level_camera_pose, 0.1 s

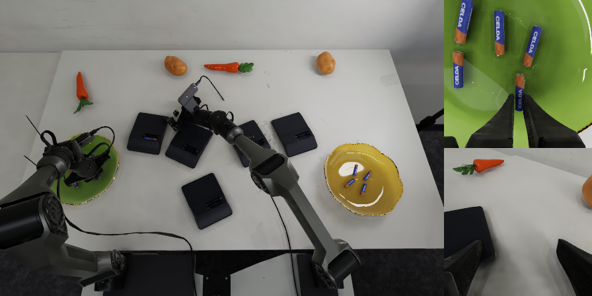R -176 835 527, -77 42 49, 54 1 84, 93. L -408 827 271, -7 99 8, 76 0 64, 9. Camera 857, 0 91 41, 100 0 0
R456709382423542549554501584093 L398707318493599508576500564009

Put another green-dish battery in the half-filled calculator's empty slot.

R456709382423542549554501584094 L404696326498599512566492575000
